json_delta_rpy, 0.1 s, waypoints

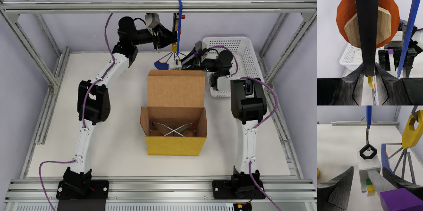R 484 -78 191, 5 100 7, 100 -5 2, 54. L 540 -59 318, 12 -99 12, -98 -13 -12, 18. Camera -167 1 954, 51 1 -86, 0 -100 -1

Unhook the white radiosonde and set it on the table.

{"right": {"position": {"x": 4.3, "y": 0.1, "z": -4.5}, "rotation": {"roll": 0.3, "pitch": 1.2, "yaw": -1.1}}, "left": {"position": {"x": -0.4, "y": 0.7, "z": 2.4}, "rotation": {"roll": -0.3, "pitch": -1.0, "yaw": -0.1}, "grip": 0.00}}
